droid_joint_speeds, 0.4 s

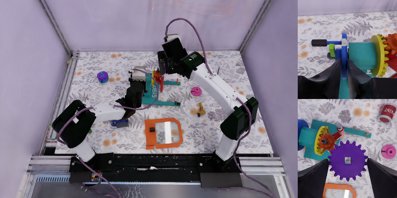R joints 36 101 104 -51 21 18, 393 -69 273, 74 11 -66, 17 -99 2, 66. L joints -49 95 46 35 -39 -7, 395 75 182, 99 -7 -13, -7 -100 0, 9. Camera -194 15 965, 51 2 -86, 1 -100 -1

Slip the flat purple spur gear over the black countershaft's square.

[0.03, 0.15, 0.12, 0.08, -0.06, -0.08, 0.70, 0.00, 0.00, 0.00, 0.00, 0.00, 0.00, 1.00]
